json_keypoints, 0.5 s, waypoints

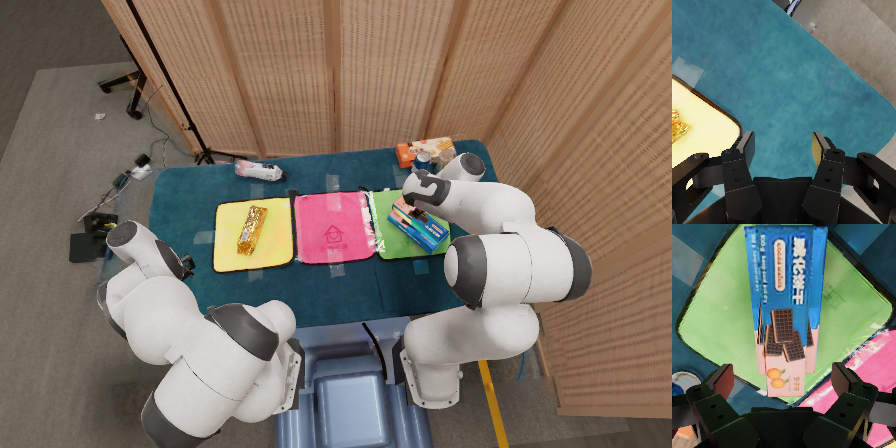R 461 -269 160, 19 17 -97, -68 74 -1, 85. L 214 502 194, 0 0 -100, -67 74 1, 52. Camera -144 24 1228, 46 0 -89, -3 -100 -2
{"right": {"points": [437.7, -289.3, 276.4, 496.3, -308.0, 160.8, 425.4, -230.7, 159.9]}, "left": {"points": [213.9, 501.0, 314.5, 189.6, 528.3, 194.7, 237.5, 474.8, 194.3]}}

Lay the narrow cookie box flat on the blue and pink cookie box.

{"right": {"points": [428.9, -293.7, 310.7, 486.2, -312.6, 194.5, 416.1, -234.7, 194.6]}, "left": {"points": [213.8, 501.1, 314.5, 189.6, 528.4, 194.7, 237.4, 475.0, 194.3]}}
